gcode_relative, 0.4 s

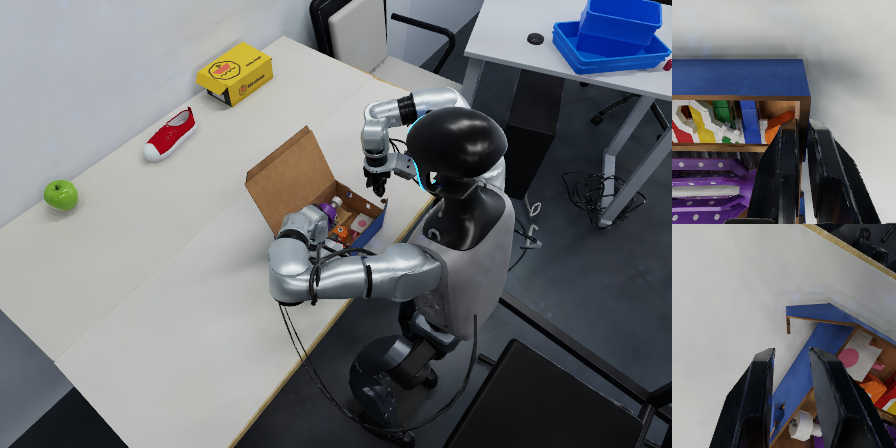R 230 -125 95, -14 -8 -99, -46 89 -1, 21. L 225 128 63, -1 0 -100, -1 100 0, 5. Camera -145 516 958, 37 -46 -81, -78 -63 0

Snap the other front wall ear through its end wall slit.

T1 G91 G1 X-3.0 Y4.4 Z-0.3 A0.4 B-2.4 C-15.7 S34.5
T2 G91 G1 X0.0 Y0.0 Z0.0 A0.0 B0.0 C0.0 S1.1
